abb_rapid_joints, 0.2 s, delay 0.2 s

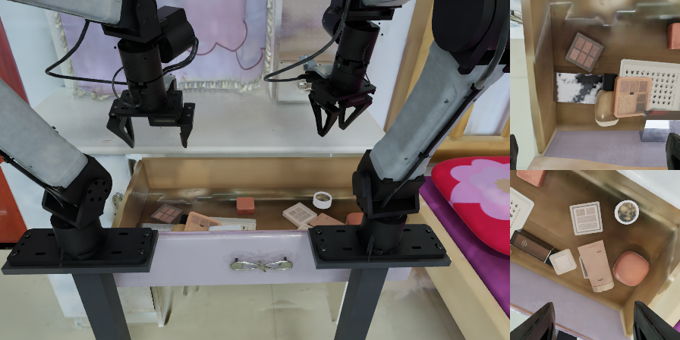R joints 8 69 52 -65 -3 -21, 208 -190 110, 13 8 -99, 50 -87 0, 52. L joints -33 63 44 -59 -8 -32, 182 139 92, 25 1 -97, 0 -100 -1, 94. Camera -411 -3 413, 84 -5 -55, -5 -100 3
T_ROB_R: MoveAbsJ [8.3,68.6,52.5,-65.4,-3.3,-21.2], vmax, fine, tool0;
T_ROB_R: g_MoveTo 52.2;
T_ROB_L: MoveAbsJ [-32.9,63.5,44.4,-59.1,-7.8,-32.1], vmax, fine, tool0;
T_ROB_L: g_MoveTo 94.3;

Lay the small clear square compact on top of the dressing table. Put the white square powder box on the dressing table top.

T_ROB_R: MoveAbsJ [11.3,71.5,44.7,-59.6,-2.9,1.6], vmax, fine, tool0;
T_ROB_R: g_MoveTo 66.9;
T_ROB_L: MoveAbsJ [-38.7,70.8,43.1,-56.4,-2.7,-37.9], vmax, fine, tool0;
T_ROB_L: g_MoveTo 88.1;
